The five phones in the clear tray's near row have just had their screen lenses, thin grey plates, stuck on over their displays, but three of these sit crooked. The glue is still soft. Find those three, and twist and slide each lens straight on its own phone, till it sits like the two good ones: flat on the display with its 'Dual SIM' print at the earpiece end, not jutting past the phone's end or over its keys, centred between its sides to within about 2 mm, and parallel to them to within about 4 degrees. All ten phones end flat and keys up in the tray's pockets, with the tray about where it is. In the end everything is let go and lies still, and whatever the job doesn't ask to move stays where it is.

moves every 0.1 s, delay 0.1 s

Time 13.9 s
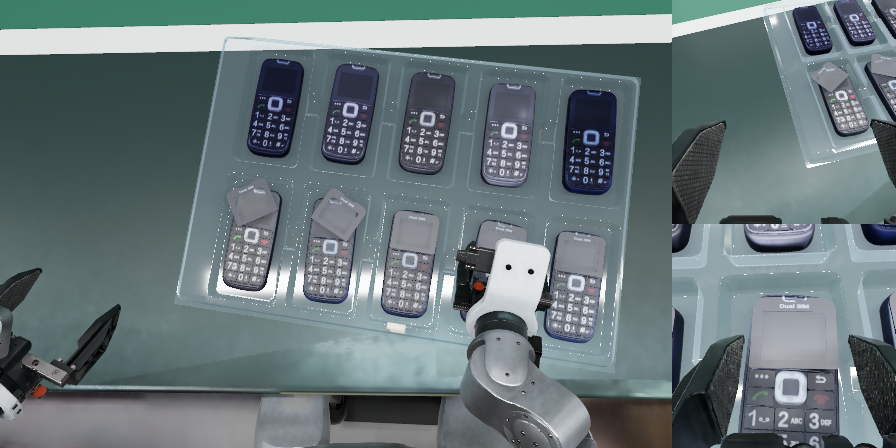C580 R531672268516566573598499480059e546643196 L429634255534559574592495462082e428630190

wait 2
R500492500
R500484500
R511471502505495500500
R521465504510490500500
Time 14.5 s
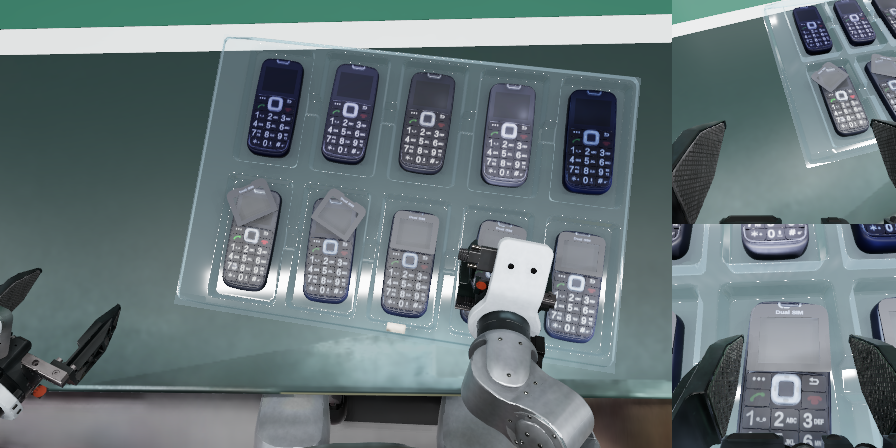C580 R531669268516566574598498480059e547642196 L429634255534559574592495462082e428630190

R529460506514488499500
R528458509515488501500
R518469508511492502500e527477491
R509481506507497502500e515487497
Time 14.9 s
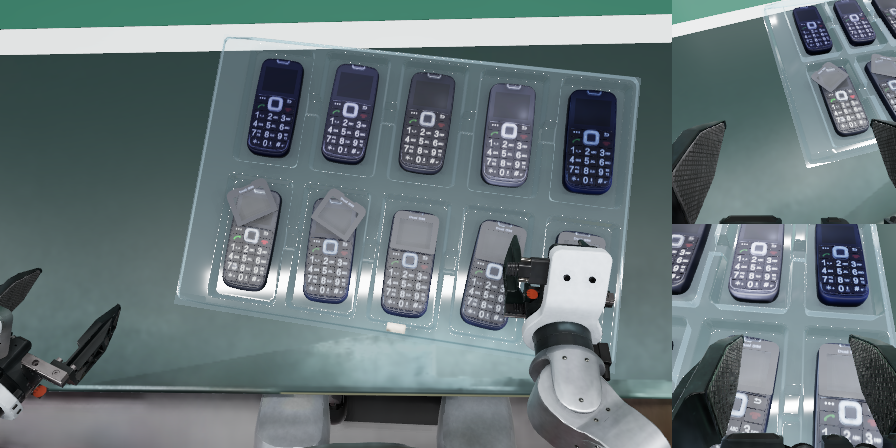C580 R541658269507556583600498493059e557636192 L429634255534559574592495462082e428630190

R501492503503500502500
R501496501
hold
hold
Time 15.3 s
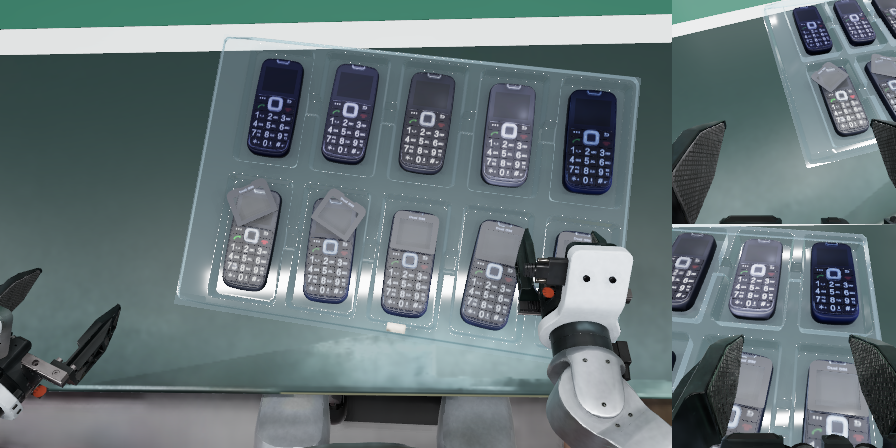C580 R542655270505553585600500494059e560633192 L429634255534559574592495462082e428630190

hold
hold
hold
hold
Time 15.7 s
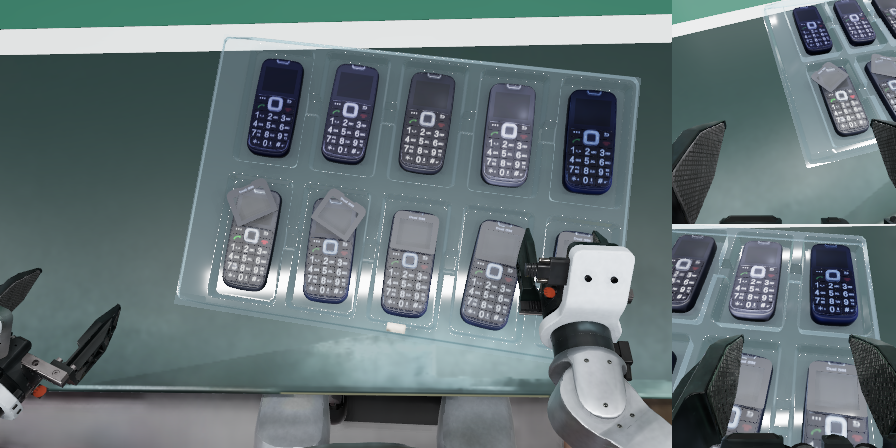C580 R542655271505552585600500494059e560633192 L429634255534559574592495462082e428630190

hold
Le500500500
L500501502e500501501
L499502504501499500500e501501501
L500504507e501502502
L499505509502498500500e502503502
L501507511502497500500e502504503
L501508513503497500500e503505503
